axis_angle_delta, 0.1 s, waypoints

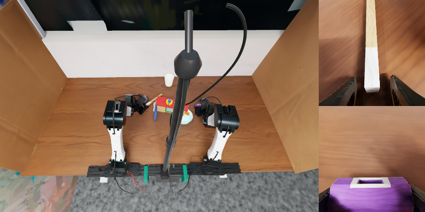R 445 -280 19, 85 14 -50, 16 -99 0, 64. L 465 118 13, 54 -64 -55, -76 -65 1, 32. Camera -184 42 995, 55 -2 -84, -2 -100 1

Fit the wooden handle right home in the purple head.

right position: -0.1 0.1 0.0; rotation: 0.16 -0.99 0.04 0.4; gripper: 4.9
left position: 0.2 0.0 0.3; rotation: 0.11 -0.36 0.93 0.4; gripper: 3.3
